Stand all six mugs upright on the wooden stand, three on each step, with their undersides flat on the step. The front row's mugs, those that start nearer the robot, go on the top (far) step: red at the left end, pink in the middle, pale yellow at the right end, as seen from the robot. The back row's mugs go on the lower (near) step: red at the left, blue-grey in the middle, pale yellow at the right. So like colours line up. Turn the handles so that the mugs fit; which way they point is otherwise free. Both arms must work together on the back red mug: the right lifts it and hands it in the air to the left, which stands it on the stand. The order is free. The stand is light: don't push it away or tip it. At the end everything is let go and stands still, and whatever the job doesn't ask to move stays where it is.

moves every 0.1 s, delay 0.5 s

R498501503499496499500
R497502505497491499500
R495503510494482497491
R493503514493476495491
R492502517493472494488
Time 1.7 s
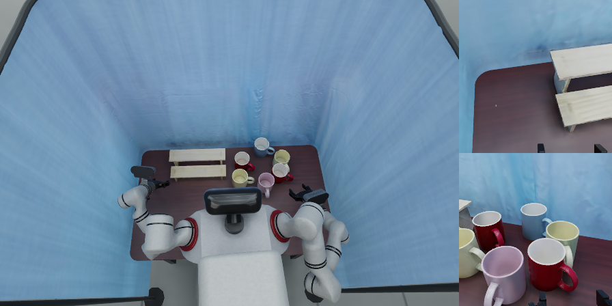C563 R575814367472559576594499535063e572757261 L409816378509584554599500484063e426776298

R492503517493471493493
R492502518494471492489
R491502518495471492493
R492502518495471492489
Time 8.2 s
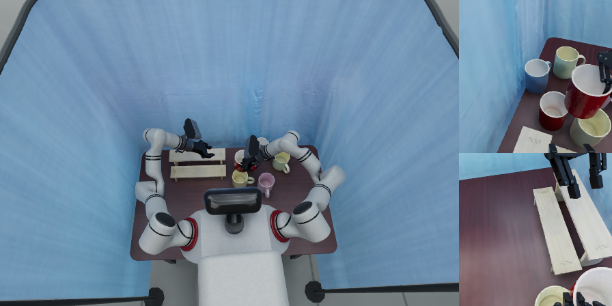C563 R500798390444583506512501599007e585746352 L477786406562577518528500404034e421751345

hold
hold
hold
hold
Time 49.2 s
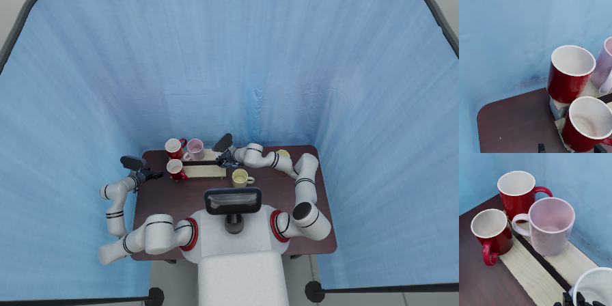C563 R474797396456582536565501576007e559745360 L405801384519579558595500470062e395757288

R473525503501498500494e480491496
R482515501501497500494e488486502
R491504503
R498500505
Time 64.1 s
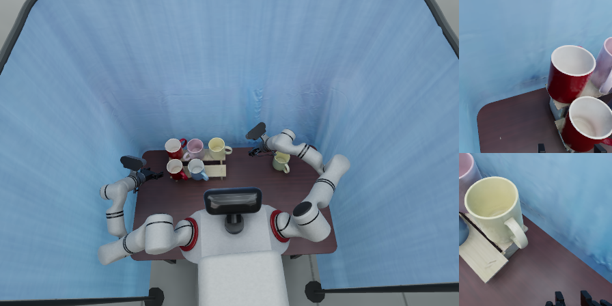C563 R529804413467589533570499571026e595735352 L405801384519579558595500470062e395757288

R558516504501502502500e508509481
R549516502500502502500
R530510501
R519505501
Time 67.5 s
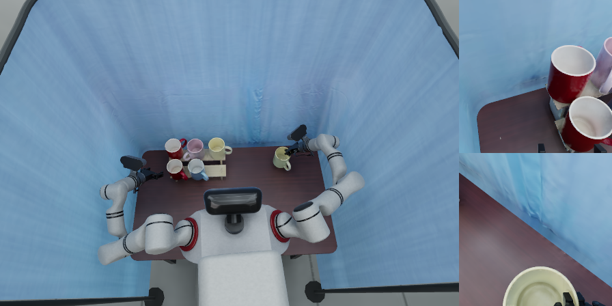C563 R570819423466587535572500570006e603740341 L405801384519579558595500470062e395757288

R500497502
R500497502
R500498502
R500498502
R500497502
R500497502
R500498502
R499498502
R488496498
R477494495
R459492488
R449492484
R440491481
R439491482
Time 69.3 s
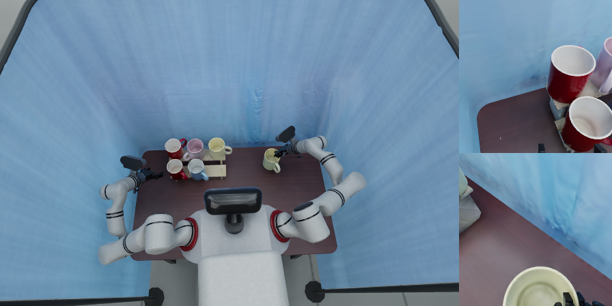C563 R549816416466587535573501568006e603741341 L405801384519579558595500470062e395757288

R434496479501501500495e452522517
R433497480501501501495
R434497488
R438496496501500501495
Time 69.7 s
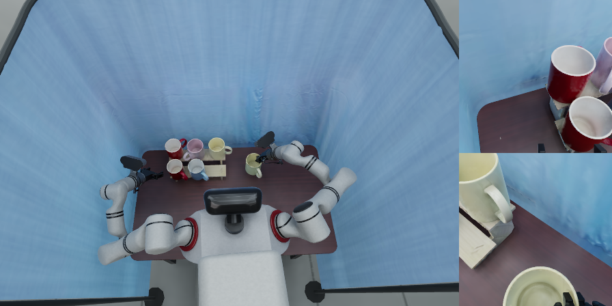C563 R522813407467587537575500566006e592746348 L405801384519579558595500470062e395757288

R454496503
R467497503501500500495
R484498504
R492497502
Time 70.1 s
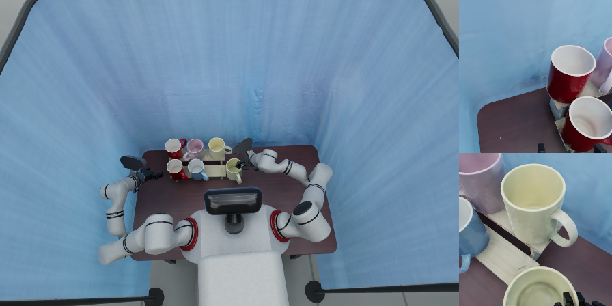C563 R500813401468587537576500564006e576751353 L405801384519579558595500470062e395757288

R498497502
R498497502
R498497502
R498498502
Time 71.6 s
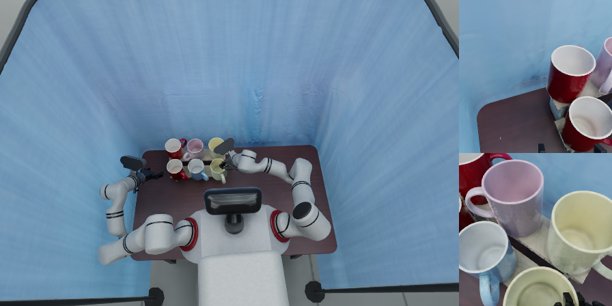C563 R487813402469587538577500563006e562751357 L405801384519579558595500470062e395757288

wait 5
R499505503
R497510507
R497511506
R497509503
R497506501
R499504499
R499502498500499500520
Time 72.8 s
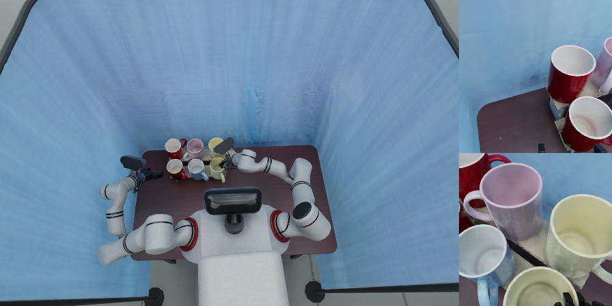C563 R486814404469587539578500563006e562751357 L405801384519579558595500470062e395757288

R500502499500500500520
R501502498499500500516
R502503497
R502503498
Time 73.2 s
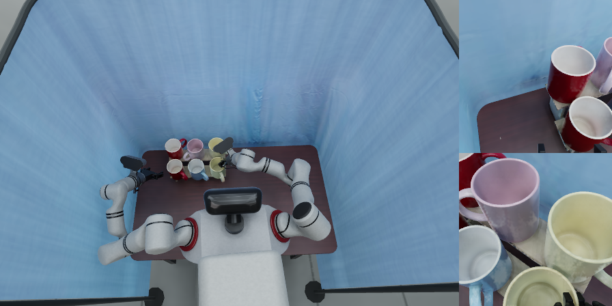C563 R485816405469587539578500563006e561751357 L405801384519579558595500470062e395757288

R503503499
R502503498
R502503498
R502503498
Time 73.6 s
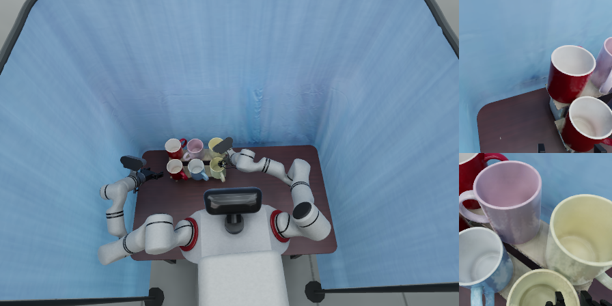C563 R485816405468586539577500564024e561751357 L405801384519579558595500470062e395757288

R502503498
R502503498
R502502498
R502502498
R501501499
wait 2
R503490496
R506480494
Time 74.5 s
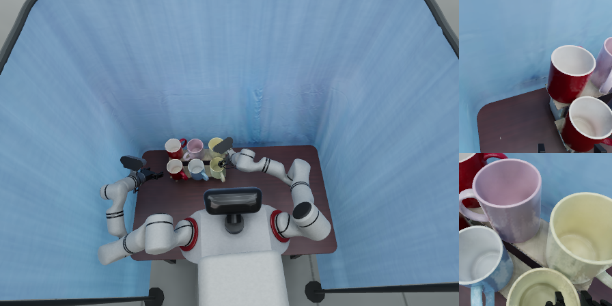C563 R485816405468587539577500563024e561751357 L405801384519579558595500470062e395757288

R513470493
R520468490
R534480490501500500513
R545494491501500499513
R558506490500502499521
R561508489500501500515
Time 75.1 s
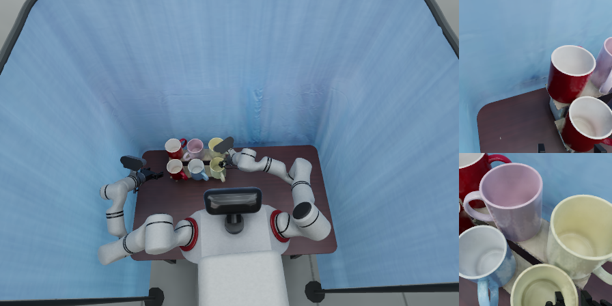C563 R487810402468587538577501564024e564750357 L405801384519579558595500470062e395757288

R557509490499501499518
R549507492499502499511e539505468
R532504494500501500509e525505475
R522504495500501500505
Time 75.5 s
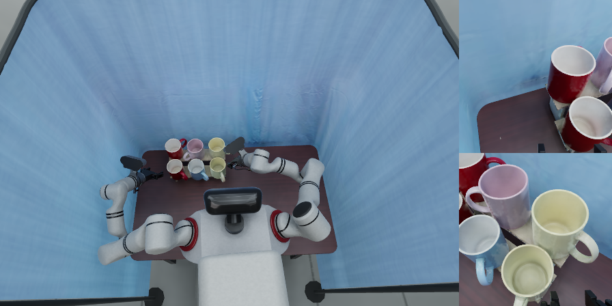C563 R502805397467586539577500564041e577749354 L405801384519579558595500470062e395757288

R509501498
R504500500
hold
hold
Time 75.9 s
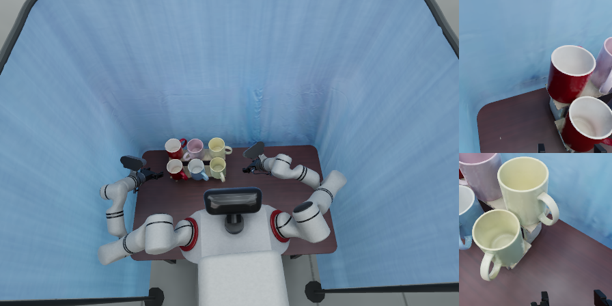C563 R522808393469587538577500564060e593751343 L405801384519579558595500470062e395757288

hold
hold
hold
hold
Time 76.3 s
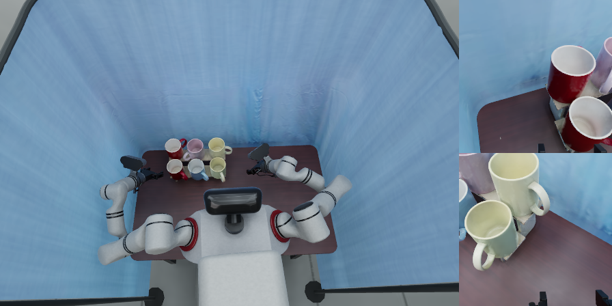C563 R523808393469587539577500563062e596751340 L405801384519579558595500470062e395757288

hold
hold
hold
hold
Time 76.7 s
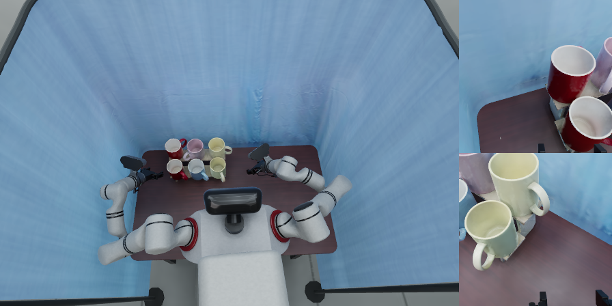C563 R524808393468587539577500564062e596751340 L405801384519579558595500470062e395757288

hold
hold
hold
hold
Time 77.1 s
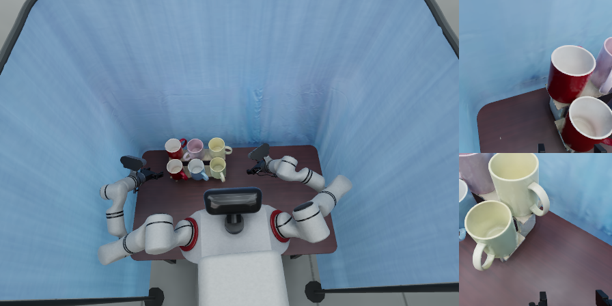C563 R524808393468587539577500564062e596751340 L405801384519579558595500470062e395757288

done
